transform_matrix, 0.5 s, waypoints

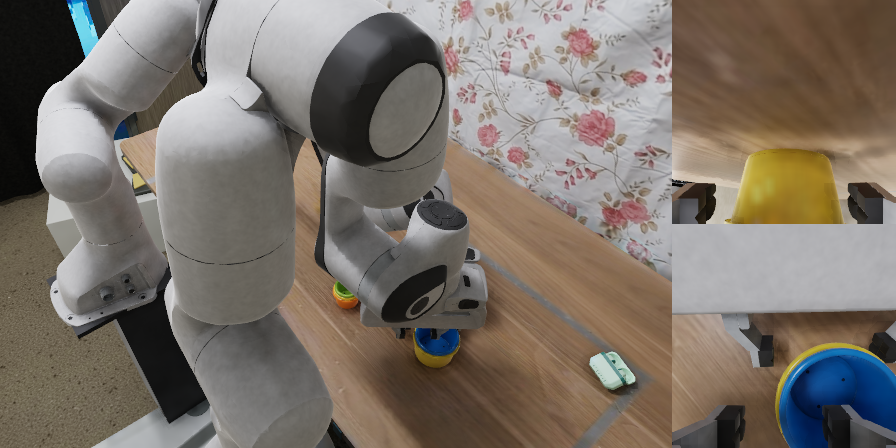R 316 -243 63, 0 1 -100, 76 -65 -1, 45. L 364 -233 32, -53 -63 -57, 78 -63 -4, 76. Camera -117 -556 837, 45 55 -70, 78 -63 0
right matrix: 0.647 0.763 -0.004 0.316 0.763 -0.647 0.008 -0.243 0.003 -0.008 -1.000 0.063; gripper: 0.045
left matrix: 0.335 0.776 -0.534 0.364 0.460 -0.629 -0.627 -0.233 -0.823 -0.036 -0.567 0.032; gripper: 0.076

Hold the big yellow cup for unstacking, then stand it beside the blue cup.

right matrix: 0.643 0.766 0.001 0.317 0.766 -0.643 0.006 -0.241 0.005 -0.003 -1.000 0.058; gripper: 0.034
left matrix: 0.363 0.769 -0.527 0.357 0.448 -0.639 -0.625 -0.247 -0.817 -0.009 -0.576 0.022; gripper: 0.077
